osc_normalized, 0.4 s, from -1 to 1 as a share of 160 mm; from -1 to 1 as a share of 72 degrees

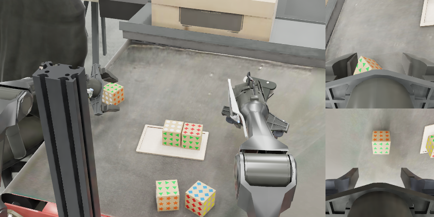R 412 -257 170, 56 -11 -82, 19 98 -1, 86. L 573 205 82, 64 -49 -59, -76 -31 -58, 85. Camera -548 -284 913, 77 23 -59, 28 -96 0

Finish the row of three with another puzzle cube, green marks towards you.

[0.000, 0.000, 0.000, 0.000, 0.000, 0.000, -1.00, 0.118, 0.250, -0.014, -0.286, 0.174, 0.364, -1.00]
